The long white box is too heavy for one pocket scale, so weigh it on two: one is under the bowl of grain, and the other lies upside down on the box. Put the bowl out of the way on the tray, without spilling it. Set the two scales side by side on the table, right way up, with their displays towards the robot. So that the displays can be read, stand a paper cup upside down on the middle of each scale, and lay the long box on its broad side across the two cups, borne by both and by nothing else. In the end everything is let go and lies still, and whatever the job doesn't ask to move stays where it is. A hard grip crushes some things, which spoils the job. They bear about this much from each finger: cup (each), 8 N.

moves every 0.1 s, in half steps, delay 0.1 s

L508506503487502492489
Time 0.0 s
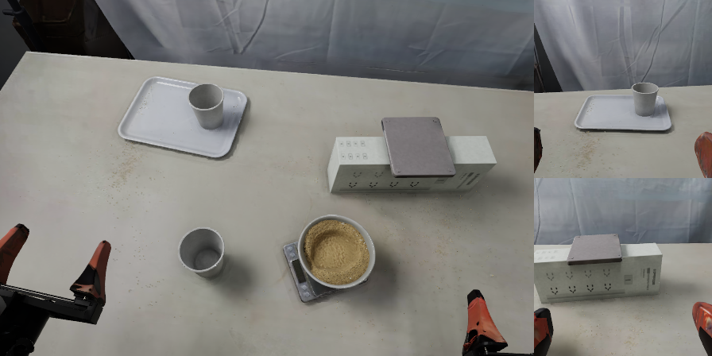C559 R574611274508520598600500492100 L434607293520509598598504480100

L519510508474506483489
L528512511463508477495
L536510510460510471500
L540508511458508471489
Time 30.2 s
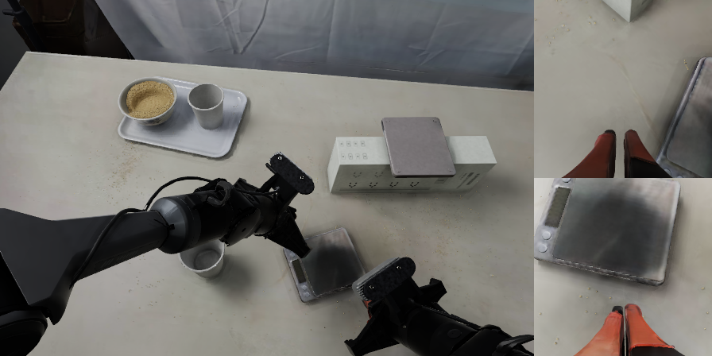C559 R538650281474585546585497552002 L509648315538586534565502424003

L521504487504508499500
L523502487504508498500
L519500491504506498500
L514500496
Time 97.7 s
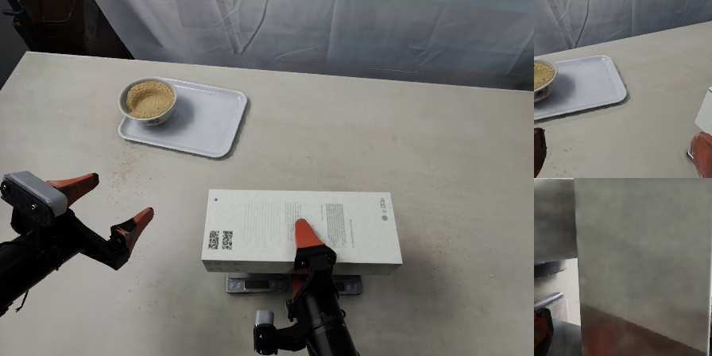C559 R510633294481529594500405530100 L447615311549538578584502446094

R505472445500500500500
R505470447500500500500
R505470457500502502500
R504472465500502502500
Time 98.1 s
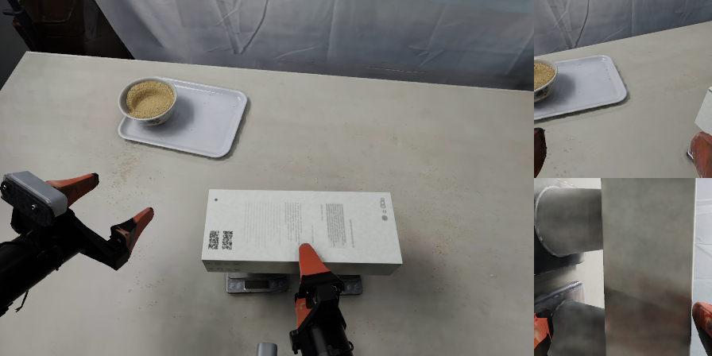C559 R511632285481532593500406533100 L447615311549538578584502446094

R504474471
R503474477502502500500
R502474482
R502474486504502501500
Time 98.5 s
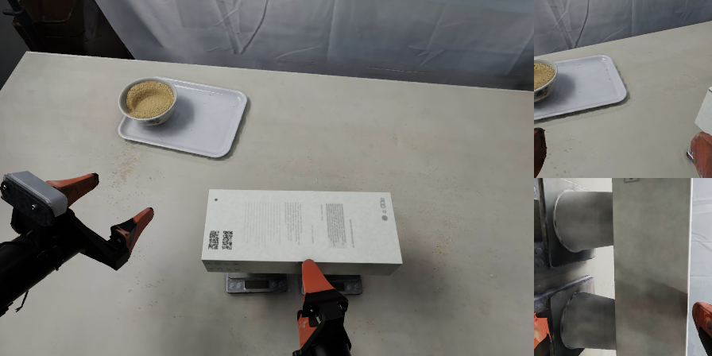C559 R511631279481535592500407536100 L447615311549538578584502446094

R498474488
R498472488504500503500
R499470490
R499470494506500501500
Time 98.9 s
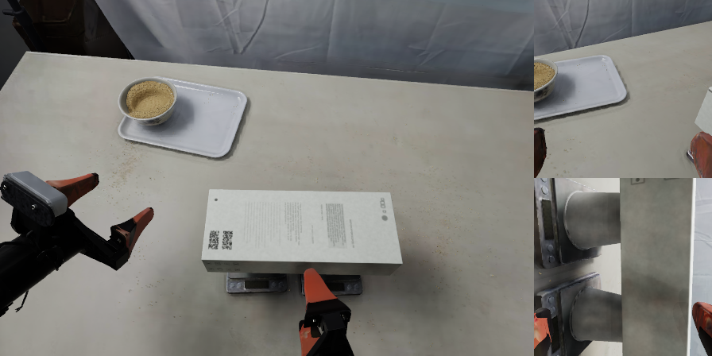C559 R512631276481537591500408538100 L447615311549538578584502446094

R500474500508502501500
R499474504508502501500
R499474506508502501500
R497474506508502501500
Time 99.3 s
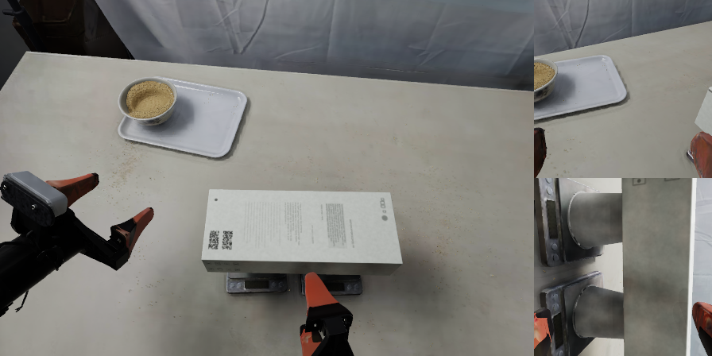C559 R512631275481538590500408539100 L447615311549538578584502446094

R497472506508502503500
R497476506508502503500
R497484504
R498492502
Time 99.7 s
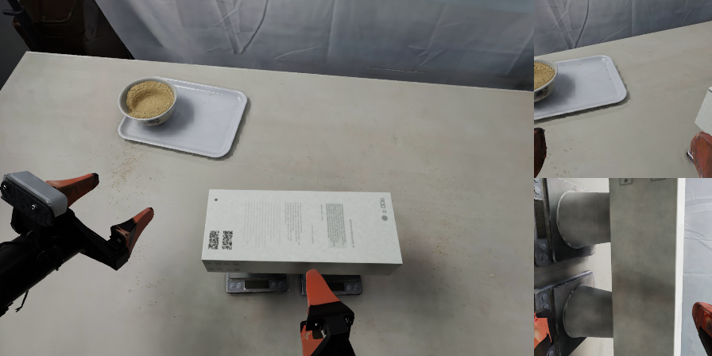C559 R512628276482535592501406535100 L447615311549538578584502446094

R498496500
hold
hold
hold
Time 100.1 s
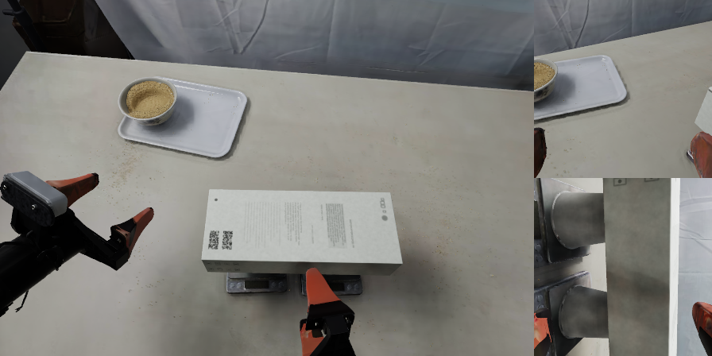C559 R512628276482534592501406535100 L447615311549538578584502446094

hold
hold
hold
hold
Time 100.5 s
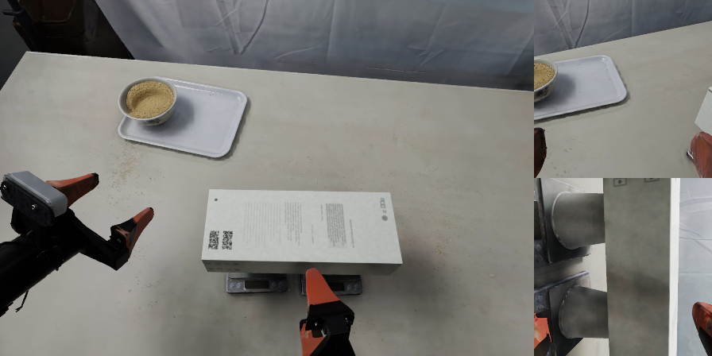C559 R512628276482534592501406535100 L447615311549538578584502446094

hold
hold
hold
hold
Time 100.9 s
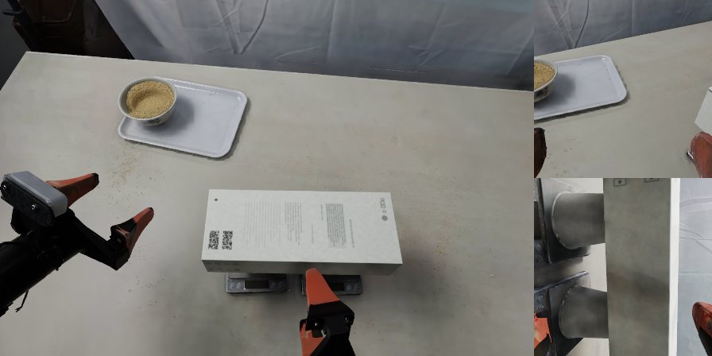C559 R512628276482534592501406535100 L447615311549538578584502446094

hold
hold
hold
hold
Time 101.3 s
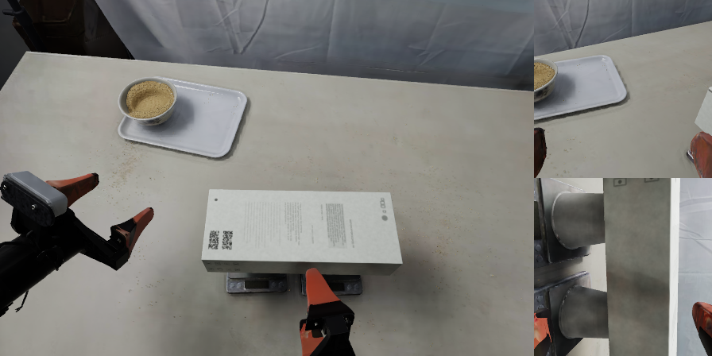C559 R512628276482534592501406535100 L447615311549538578584502446094

done
